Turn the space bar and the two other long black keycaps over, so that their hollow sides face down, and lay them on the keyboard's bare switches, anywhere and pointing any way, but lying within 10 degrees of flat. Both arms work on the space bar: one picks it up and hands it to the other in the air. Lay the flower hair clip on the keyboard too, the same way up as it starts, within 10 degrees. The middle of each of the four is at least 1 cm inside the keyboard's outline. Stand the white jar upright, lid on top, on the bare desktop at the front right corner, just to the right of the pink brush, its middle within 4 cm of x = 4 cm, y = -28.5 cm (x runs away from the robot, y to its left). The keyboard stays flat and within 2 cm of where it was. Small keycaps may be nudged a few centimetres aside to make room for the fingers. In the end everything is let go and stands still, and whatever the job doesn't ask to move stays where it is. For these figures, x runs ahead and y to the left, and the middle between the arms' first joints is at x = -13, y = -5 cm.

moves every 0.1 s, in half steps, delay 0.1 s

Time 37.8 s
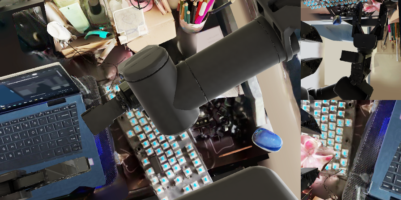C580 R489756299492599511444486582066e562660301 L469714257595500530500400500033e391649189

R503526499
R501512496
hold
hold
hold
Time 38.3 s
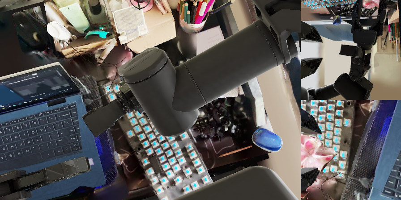C580 R489760298492599511444486582066e562662300 L469714257595500530500400500033e391649189

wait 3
R502500501500500500518
R502500501500500500518
R500500500500500500515
R500500500500500500507
hold
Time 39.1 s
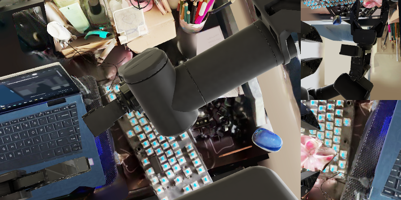C580 R489760298492599511444486582082e562662300 L469714257595500530500400500033e391649189

hold
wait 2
R503472497
R506444496
R514432490494504498500
R529436485487508495500
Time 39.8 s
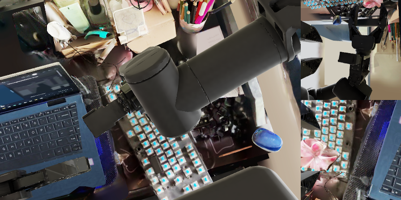C580 R491754297493599510445488582083e563659301 L469714257595500530500400500033e391649189

R557462477472518488500e531460515
R579484473462526482500e540462512
R587492482460528480500
R589496476458528481500
R590508472464526483500
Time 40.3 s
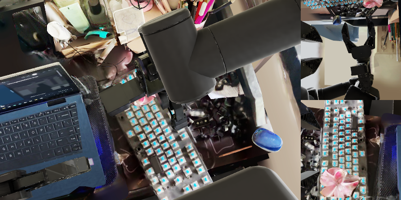C580 R509747288507597478461522589083e572652304 L469714257595500530500400500033e391649189

R591518470470522483500
R574530469482512490500e544494496
R560538472495504496500e540498495
R534520488
R511504493
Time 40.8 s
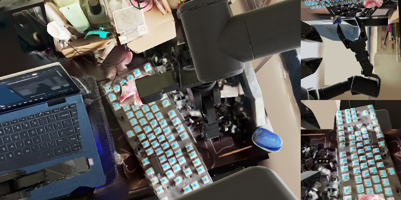C580 R527753281512591461475540588083e583651303 L469714257595500530500400500033e391649189

hold
hold
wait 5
R500506500494500500460
R497512501488500498460
R501520509485502495460
